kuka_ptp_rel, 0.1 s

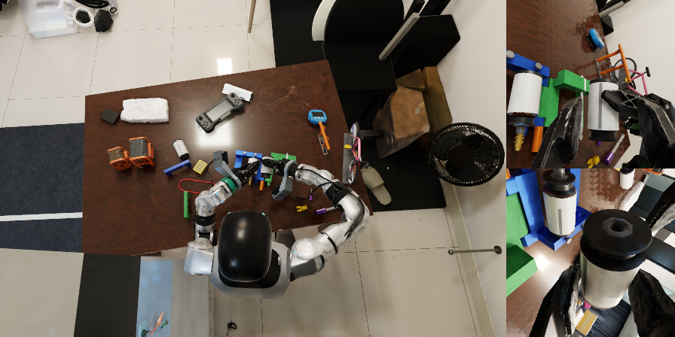R joints -70 -66 68 0 -34 -26 5, 326 -48 142, 42 76 -50, -1 55 83, 40. L joints -28 9 4 -28 -103 53 54, 310 2 176, 71 -65 -28, -21 -57 79, 52. Camera 1 -12 1078, 31 2 -95, 1 -100 -1

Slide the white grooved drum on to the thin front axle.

R: PTP_REL {A1 0.77, A2 -1.60, A3 0.44, A4 -3.56, A5 0.02, A6 1.57, A7 2.27}
R: GRIP(0.0)
L: GRIP(52.2)
